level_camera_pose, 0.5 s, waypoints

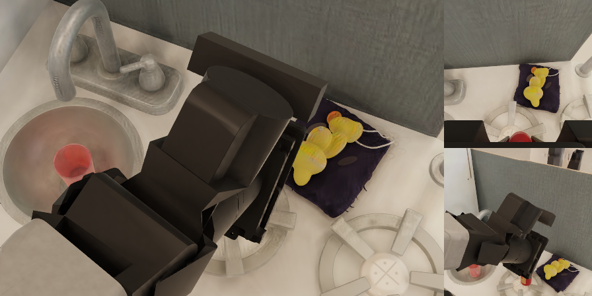R 19 553 226, 33 70 63, 89 -1 -46, 25. Camera 655, 0 90 43, 100 0 0
R505638306533570563589499454025

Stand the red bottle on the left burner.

R502641308534569564589499453015
